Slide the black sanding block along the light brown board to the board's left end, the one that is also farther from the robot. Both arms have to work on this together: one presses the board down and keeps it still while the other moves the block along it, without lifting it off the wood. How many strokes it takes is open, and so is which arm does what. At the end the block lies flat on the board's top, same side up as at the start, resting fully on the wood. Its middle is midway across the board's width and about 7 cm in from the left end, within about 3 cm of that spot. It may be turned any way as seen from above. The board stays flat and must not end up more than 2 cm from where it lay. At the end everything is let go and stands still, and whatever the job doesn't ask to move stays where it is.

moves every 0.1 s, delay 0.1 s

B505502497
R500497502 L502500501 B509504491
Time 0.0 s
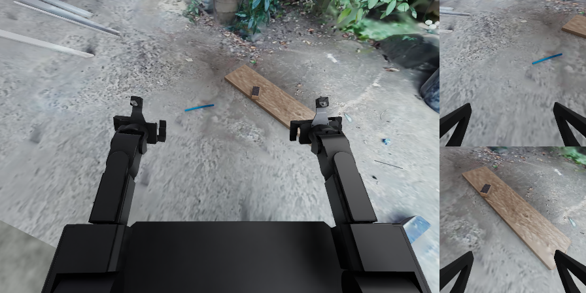C560 R574632352508553584599486500099e581607234 L440631352492553584599516499099e433607234

R500497502 L502500501 B514506487
L502500501 B517508485
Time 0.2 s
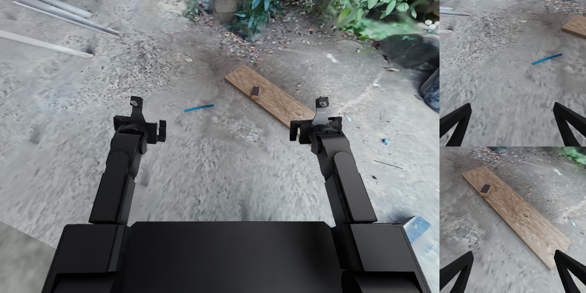C560 R574632352508553584599486500099e581607234 L440631352492553584599516499099e433607234

B518508484
B519509484
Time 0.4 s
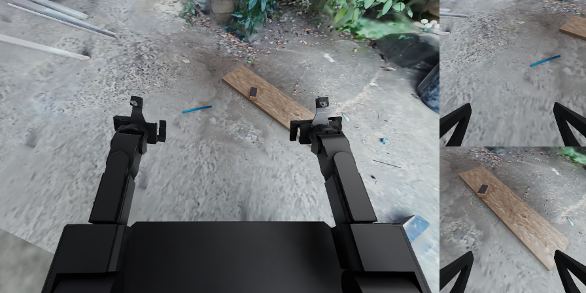C560 R574632352508553584599486500099e581607234 L440631352492553584599516499099e433607234

B519509484
B519509484
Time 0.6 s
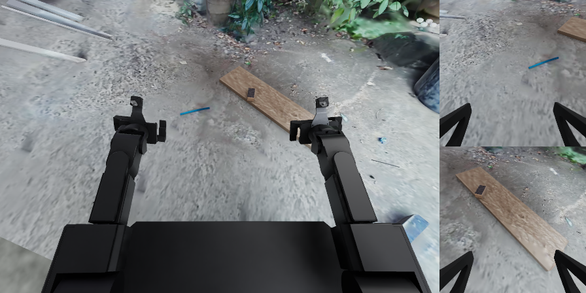C560 R574632352508553584599486500099e581607234 L440631352492553584599516499099e433607234

B519509484
B518509484
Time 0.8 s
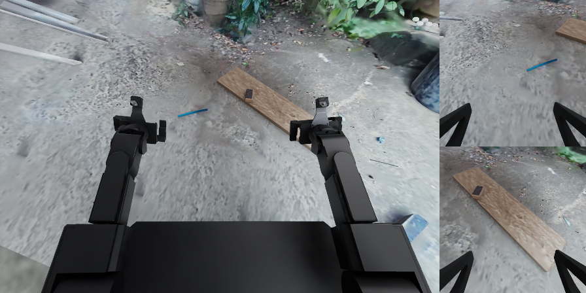C560 R574632352508553584599486500099e581607234 L440631352492553584599516499099e433607234

B518509484
B518509484
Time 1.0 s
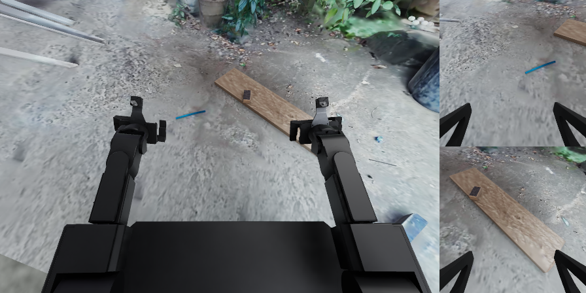C560 R574632352508553584599486500099e581607234 L440631352492553584599516499099e433607234

B518509484
B519509484
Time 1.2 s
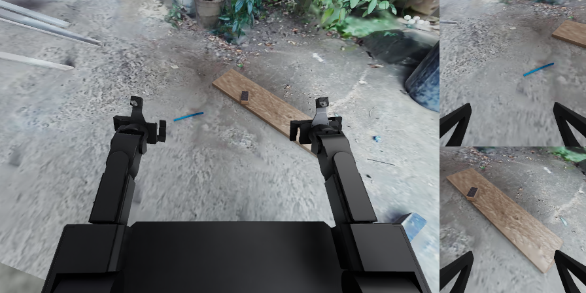C560 R574632352508553584599486500099e581607234 L440631352492553584599516499099e433607234

B519509484
B519509484
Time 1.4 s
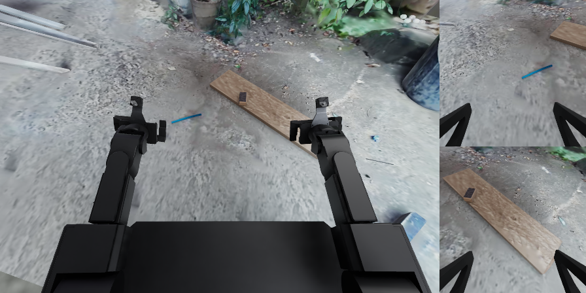C560 R574632352508553584599486500099e581607234 L440631352492553584599516499099e433607234

B518509484
B518509484
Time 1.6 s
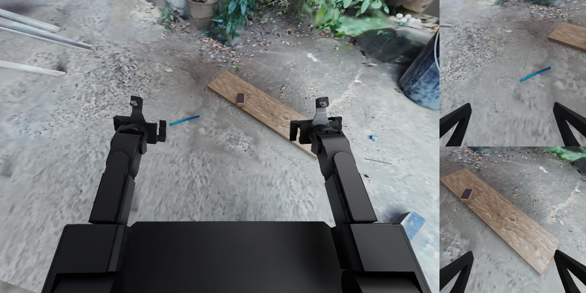C560 R574632352508553584599486500099e581607234 L440631352492553584599516499099e433607234

B518509485
B518509484
